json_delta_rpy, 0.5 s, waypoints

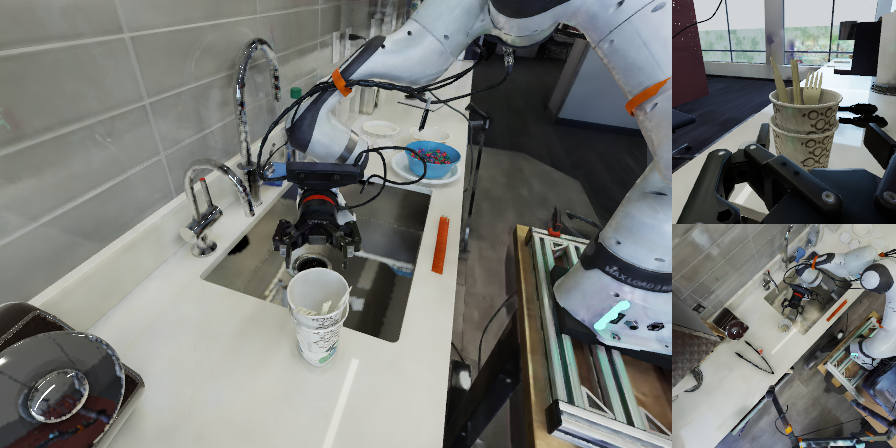R 477 226 129, -41 91 0, 91 41 -1, 88. Camera 326 568 500, 27 -75 -61, -93 -38 5

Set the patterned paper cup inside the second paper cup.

{"arm": {"position": {"x": -1.6, "y": 0.5, "z": 0.8}, "rotation": {"roll": 0.0, "pitch": 0.2, "yaw": 0.0}}}
